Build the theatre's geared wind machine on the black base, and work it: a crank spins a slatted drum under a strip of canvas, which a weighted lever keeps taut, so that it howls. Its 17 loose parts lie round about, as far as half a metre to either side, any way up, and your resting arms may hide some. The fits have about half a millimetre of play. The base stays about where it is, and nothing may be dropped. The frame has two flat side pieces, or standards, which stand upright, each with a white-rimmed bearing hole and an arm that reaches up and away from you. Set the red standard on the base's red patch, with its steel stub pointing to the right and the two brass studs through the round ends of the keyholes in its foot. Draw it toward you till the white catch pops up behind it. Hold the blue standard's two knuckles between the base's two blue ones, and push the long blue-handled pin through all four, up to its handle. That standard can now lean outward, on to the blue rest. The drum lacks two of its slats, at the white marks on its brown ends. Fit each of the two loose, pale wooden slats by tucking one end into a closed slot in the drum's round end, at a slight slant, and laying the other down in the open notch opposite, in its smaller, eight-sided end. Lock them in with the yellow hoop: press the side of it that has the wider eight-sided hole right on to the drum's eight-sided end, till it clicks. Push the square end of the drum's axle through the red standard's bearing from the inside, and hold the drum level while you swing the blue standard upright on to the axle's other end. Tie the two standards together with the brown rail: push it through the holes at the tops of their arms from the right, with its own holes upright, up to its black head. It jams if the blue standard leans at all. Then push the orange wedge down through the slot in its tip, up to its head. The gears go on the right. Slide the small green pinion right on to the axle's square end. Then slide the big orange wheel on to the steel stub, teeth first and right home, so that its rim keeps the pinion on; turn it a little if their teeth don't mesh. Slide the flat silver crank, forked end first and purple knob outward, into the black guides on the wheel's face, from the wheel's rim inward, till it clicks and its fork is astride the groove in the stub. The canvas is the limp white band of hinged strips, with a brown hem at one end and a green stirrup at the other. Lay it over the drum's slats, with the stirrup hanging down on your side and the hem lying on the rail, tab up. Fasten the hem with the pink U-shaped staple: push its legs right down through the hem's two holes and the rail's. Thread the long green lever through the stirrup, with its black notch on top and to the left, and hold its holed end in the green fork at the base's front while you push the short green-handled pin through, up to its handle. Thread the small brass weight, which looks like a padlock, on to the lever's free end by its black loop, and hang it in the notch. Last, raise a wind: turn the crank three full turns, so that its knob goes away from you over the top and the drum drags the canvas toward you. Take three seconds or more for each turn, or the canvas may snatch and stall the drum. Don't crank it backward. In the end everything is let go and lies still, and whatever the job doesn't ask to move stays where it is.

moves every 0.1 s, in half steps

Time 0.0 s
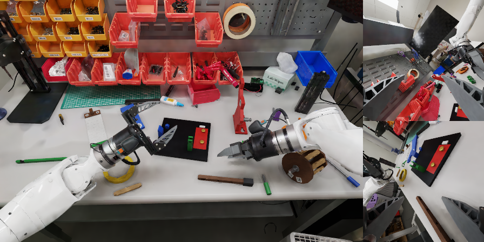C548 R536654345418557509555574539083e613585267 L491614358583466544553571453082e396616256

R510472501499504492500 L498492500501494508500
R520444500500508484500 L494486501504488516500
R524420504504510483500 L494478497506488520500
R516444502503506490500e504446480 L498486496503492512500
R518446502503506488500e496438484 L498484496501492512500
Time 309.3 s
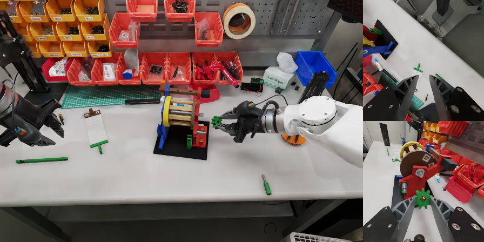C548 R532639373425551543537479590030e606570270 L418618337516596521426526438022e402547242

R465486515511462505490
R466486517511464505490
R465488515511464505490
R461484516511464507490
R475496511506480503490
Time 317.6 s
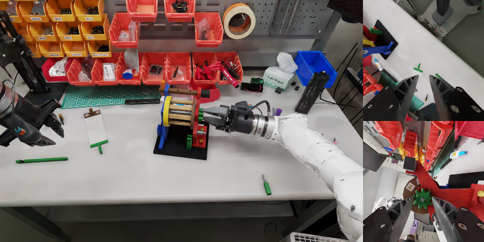C548 R519634376404499527504598520040e589604285 L418618337516596521426526438022e402547242

R527500493
R524500496
R520502496
R520500494
R524502496
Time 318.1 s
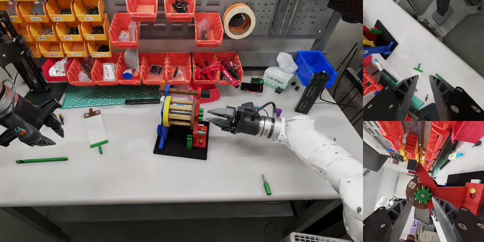C548 R524634374404498527504598520040e592604284 L418618337516596521426526438022e402547242

R520500496
R518500496
R518502496
R518500496
R516502496
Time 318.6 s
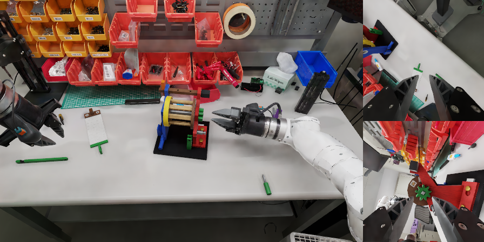C548 R527634373404498527504598520040e593604283 L418618337516596521426526438022e402547242

R510502499
R504500500
hold
hold
hold
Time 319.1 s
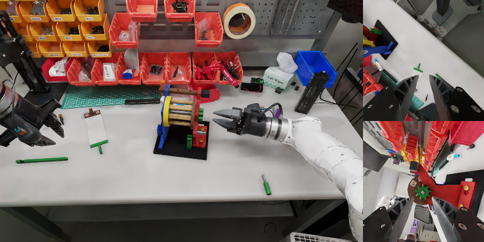C548 R528634373404499527504598520040e595603282 L418618337516596521426526438022e402547242

hold
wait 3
R526504499497508486511
R554506499491516473511
R576490496493518471506
R574486497493518471500
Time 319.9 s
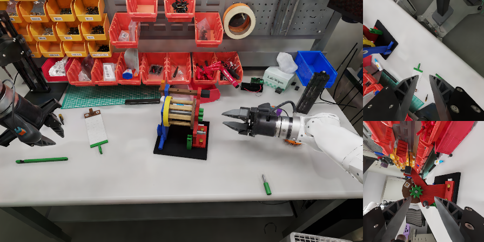C548 R538637373409519536524596512050e606593275 L418618337516596521426526438022e402547242

R568492497493518469500
R568490497493518469500e540432454
R568490497493518469500e530434457
R568492497493518469500
R566494499493518469500
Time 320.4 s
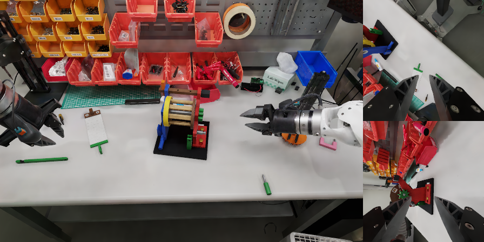C548 R555638372425547547552585497050e615579264 L418618337516596521426526438022e402547242

R564498502493518469500
R563502506493518469500
R561506506493518471500
R561510506489516469500
R561512506487514469500
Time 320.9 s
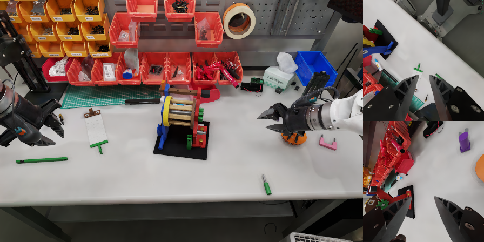C548 R572642372450570551572566479050e615571260 L418618337516596521426526438022e402547242

R557512508485510469500
R557514508483510468500
R557514510483510468500
R557514508483508468500e467494535
R559516508483510468500e468504539
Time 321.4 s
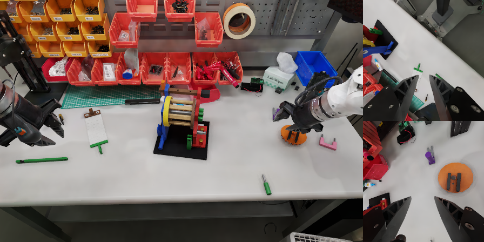C548 R589646373478588541585538463050e608566266 L418618337516596521426526438022e402547242

R551520509483510470500
R545520510483508472500
R541516508485506475500
R533516505488506481500e477528532
R513510505493502491500
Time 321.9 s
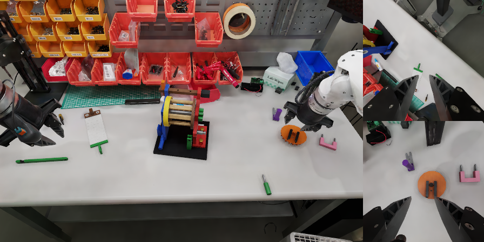C548 R601649374501595530587514453050e600569275 L418618337516596521426526438022e402547242

R507510505495502494500
R515508505495504490500
R514508503493502491500e490526517
R508508503493502493500e492530517
R505510506495502494500
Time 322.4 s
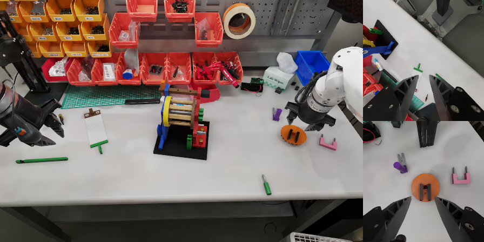C548 R606651375509596525586505450050e598573279 L418618337516596521426526438022e402547242

R506510503495502494500
R508506503497502492500
R506506501497500494500e495522509
R502506502e499522506
R494508503
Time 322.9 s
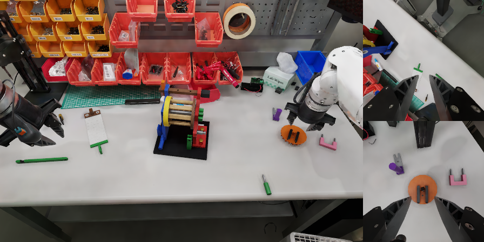C548 R608652375513596523586500450050e596577281 L418618337516596521426526438022e402547242

R500504500
hold
hold
R500522504
R503544508
R499550506
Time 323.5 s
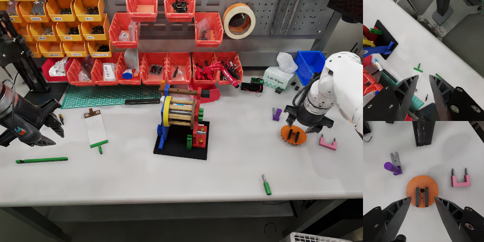C548 R608657376513596523586501449050e595579282 L418618337516596521426526438022e402547242

R499546506
R501538506e493534509
R501532506e493534509
R492520503500500502460
R494510501500500502460
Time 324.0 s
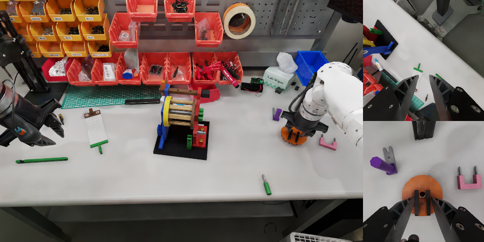C548 R609664377513596523586500449035e594585283 L418618337516596521426526438022e402547242

R496502500500500502464
R498502500500500500467
R498502500500500500467
R498502500500500500467
R498488500
R498472498
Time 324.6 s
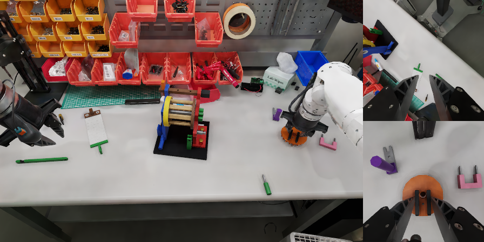C548 R608663377513597523586500449034e594585283 L418618337516596521426526438022e402547242

R496452496
R496438496
R498458500
R498480504
R500496500
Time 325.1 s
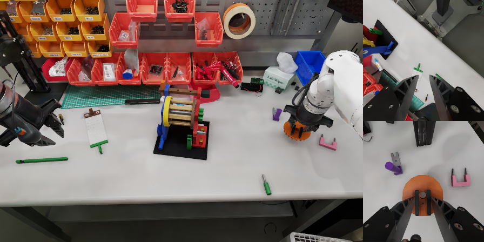C548 R608655376513596523586500449034e596581282 L418618337516596521426526438022e402547242

R500496500
R500496502
R500494502
R500496502
hold
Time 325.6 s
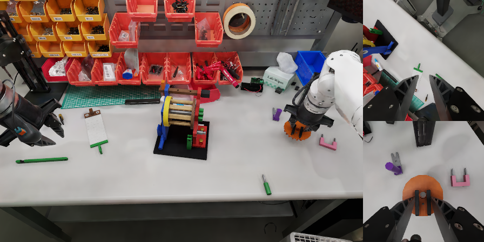C548 R608655376513596523586500449034e597580281 L418618337516596521426526438022e402547242

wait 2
R491492495504484498490
R485484487508468495490
R488478479509464493490
R494478477509466493490
R488478477509464493490
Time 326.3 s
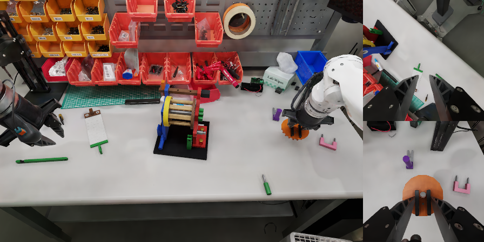C548 R604650373511594533597498475034e607578272 L418618337516596521426526438022e402547242

R488480479509464493490
R488480479511464493490
R488480479511466491490e533476450
R491480475509466489490e527472453
R492478479511466487490
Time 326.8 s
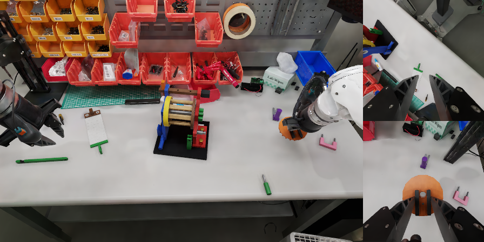C548 R600645369506589545599490508034e615574261 L418618337516596521426526438022e402547242

R492480479513466487490
R488484477511466487490
R486480477511468487490e520482454
R488480477513468485490e516476454
R490478477514468482490
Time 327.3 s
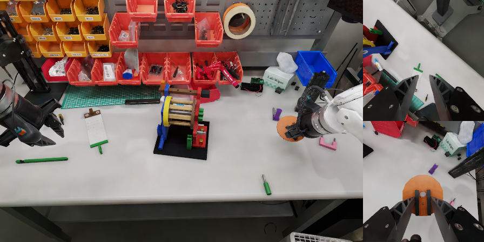C548 R596640364502583556590474535034e621572250 L418618337516596521426526438022e402547242

R490478479513470485490
R488482479513470485490
R488480479514470482490
R486482477514470482490e510488457
R484480479514470482490e508488457
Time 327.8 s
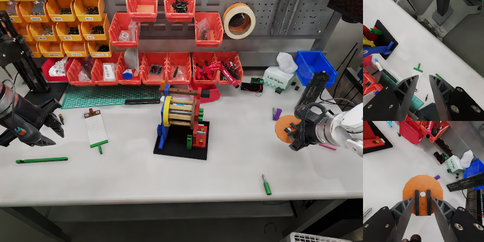C548 R592635359497575566571455554034e625572240 L418618337516596521426526438022e402547242

R488476479514472479490
R486476481516472480490
R484482479516472480490
R486482479514474481490
R484482479514474481490
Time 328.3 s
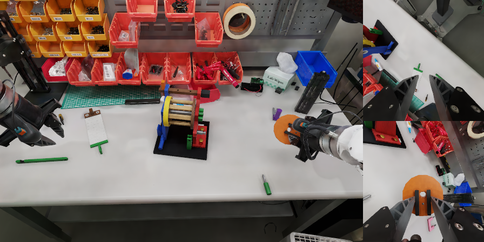C548 R588630355494567574544435562034e627576230 L418618337516596521426526438022e402547242

R484480481516474478490
R482482480514472481490
R482480480510470481490
R486480479508470483490
R484480481506470483490
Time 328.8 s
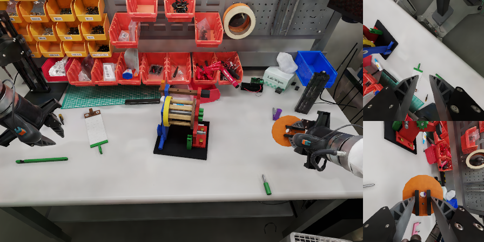C548 R584625350485561578513423563034e629584222 L418618337516596521426526438022e402547242

R484480481506470483490
R484478481506468483490
R484482483506468483490
R487480489508470483490
R487490495509474487490
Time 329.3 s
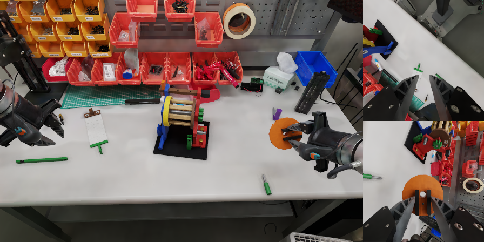C548 R579621345472561574482420558034e629591219 L418618337516596521426526438022e402547242

R488496501507478489490
R488502501507480489490
R492506501503488494490
R498508500
R500506500
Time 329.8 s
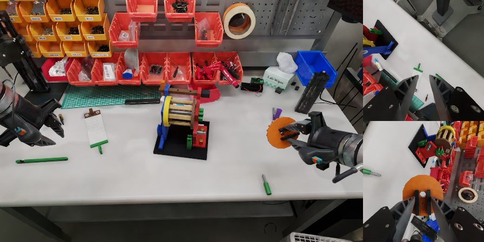C548 R577620346467559574471420552034e629591218 L418618337516596521426526438022e402547242

R498504498
R498504498
R498504498
R498504498
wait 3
R490506505505486491490
R479512508511472485490
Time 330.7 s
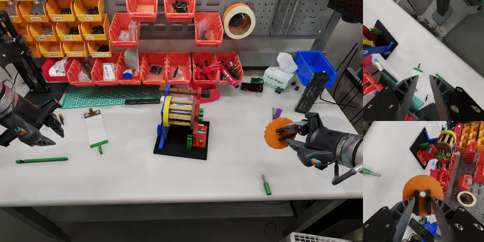C548 R575621346463558572464419547034e629590219 L418618337516596521426526438022e402547242

R479516510510470483490
R479516512512470483490
R479516512514470482490
R479518510512470483490
R477518510512470483490
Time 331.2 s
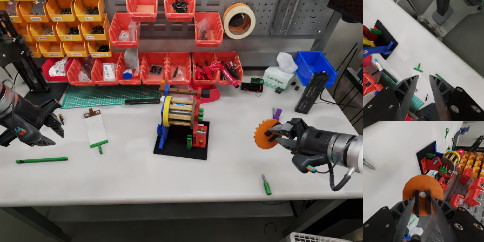C548 R568624349452556568442422523034e629584222 L418618337516596521426526438022e402547242

R477518512514470482490
R477520510517470484490
R479520510517470484490
R479520510517470484490
R477518510517472486490
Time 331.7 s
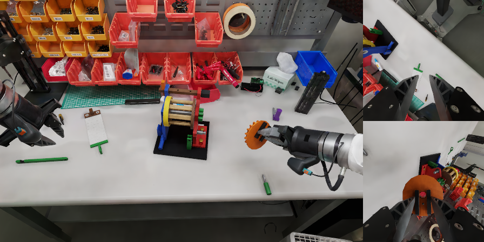C548 R561627351441552561429430492034e628577229 L418618337516596521426526438022e402547242

R475516511519472486490
R475516511521470486490
R475516513521470488490
R477516512521472488490
R475518513523472488490
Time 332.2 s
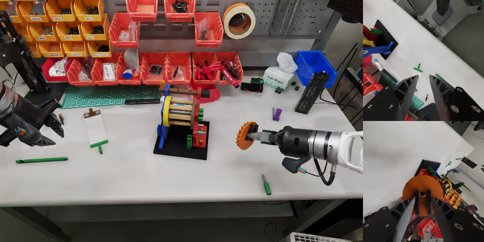C548 R554631354431548554429442460034e625573239 L418618337516596521426526438022e402547242

R475516513523472488490
R475518511523472488490
R473514513525474489490
R473516513525474491490
R473516511525472491490
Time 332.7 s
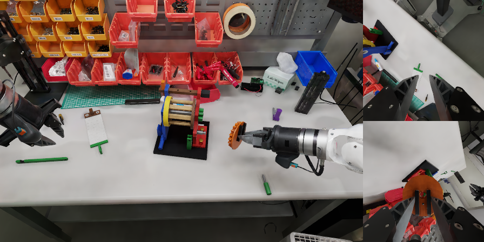C548 R548634356422542546438461431034e621572250 L418618337516596521426526438022e402547242

R473518511525474491490
R471516513527474491490
R471516511527474493490
R471516513527474493490
R473518513528476495490
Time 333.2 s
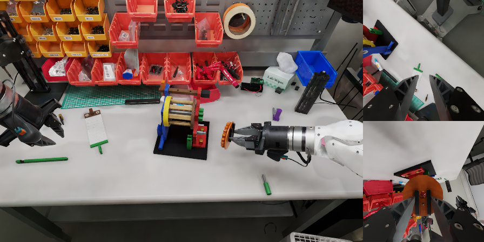C548 R541637359415536537455485412034e615575261 L418618337516596521426526438022e402547242

R471516513530476495490
R471518511530476495490
R471516511530476497490
R483512508518486498490
R485512508516490498490
